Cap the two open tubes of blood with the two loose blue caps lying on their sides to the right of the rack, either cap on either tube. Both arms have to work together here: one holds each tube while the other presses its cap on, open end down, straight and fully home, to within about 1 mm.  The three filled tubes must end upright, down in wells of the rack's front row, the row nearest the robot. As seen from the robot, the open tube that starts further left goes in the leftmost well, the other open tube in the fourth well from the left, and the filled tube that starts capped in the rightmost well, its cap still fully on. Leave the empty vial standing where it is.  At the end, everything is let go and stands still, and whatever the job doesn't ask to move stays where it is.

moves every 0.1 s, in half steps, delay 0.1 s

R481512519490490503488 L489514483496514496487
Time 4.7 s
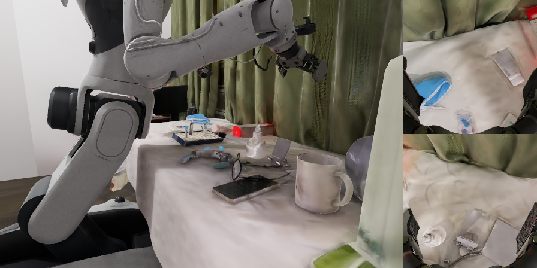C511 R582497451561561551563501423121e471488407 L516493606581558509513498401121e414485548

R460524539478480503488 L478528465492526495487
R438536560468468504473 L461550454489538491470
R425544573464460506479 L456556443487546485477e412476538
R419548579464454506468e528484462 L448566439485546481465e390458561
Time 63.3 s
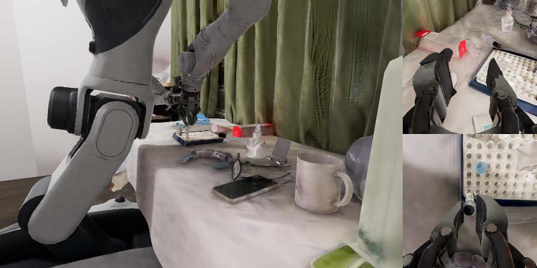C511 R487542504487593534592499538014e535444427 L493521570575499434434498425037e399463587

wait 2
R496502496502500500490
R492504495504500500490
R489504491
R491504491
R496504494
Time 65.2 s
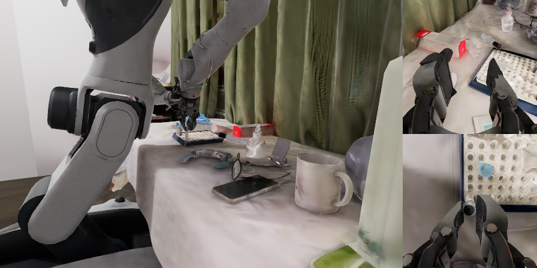C511 R486547504487592536592498538014e533447427 L493521570575499434434498425037e399463587

R497510492
R497508492
R500500500500500500490
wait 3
R500502498500500500514
R500502498500500500513
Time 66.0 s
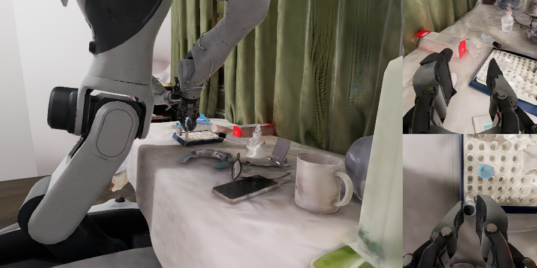C511 R486547504487592537592498538014e533447427 L493521570575499434434498425037e399463587

R500502498500500500510
hold
hold
hold
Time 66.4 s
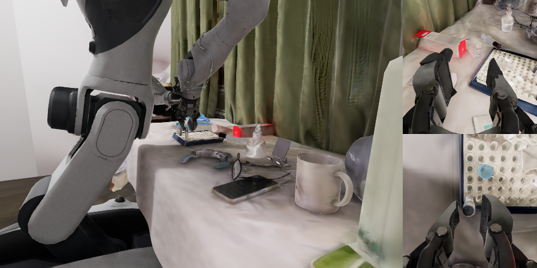C511 R486548504487592537592498538025e534446427 L493521570575499434434498425037e399463587

hold
R500482500
R500464500
R510434501
R524416502
R546406503
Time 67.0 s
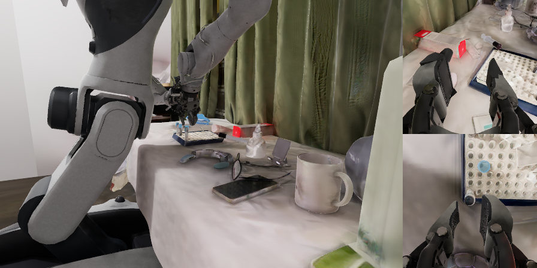C511 R487540503487592536592498538025e535443424 L493521570575499434434498425037e399463587

R560406502e508448445
R556424502e503462450
R542442501
R518468501
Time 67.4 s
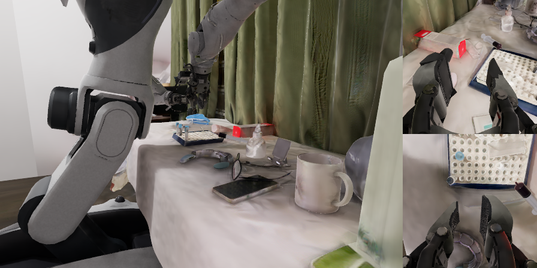C511 R498523503487592536592498538025e537433416 L493521570575499434434498425037e399463587

R508486501
R498496500
R496496500
R496496500
R496496500
